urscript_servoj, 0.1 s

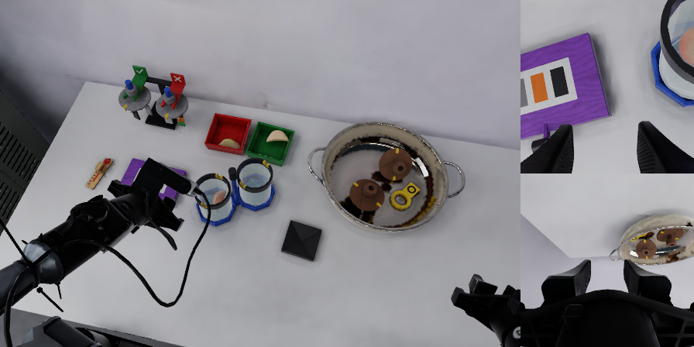R joints -10 38 -35 0 47 4, 210 -332 211, 67 -11 -73, 15 99 -1, 42. L joints -16 70 -33 21 25 -15, 287 244 122, 56 1 -83, -28 -94 -20, 35. Camera 22 -10 796, 47 10 -88, 20 -98 0
servoj([-0.1729, 0.6651, -0.6035, -0.0075, 0.8290, 0.0660]) # right
rq_move(147) # right
servoj([-0.2774, 1.2153, -0.5780, 0.3718, 0.4288, -0.2634]) # left
rq_move(166) # left

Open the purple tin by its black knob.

rq_move(145) # right
servoj([-0.0328, 1.1229, -0.2960, 0.6034, 0.0234, -0.4093]) # left
rq_move(164) # left
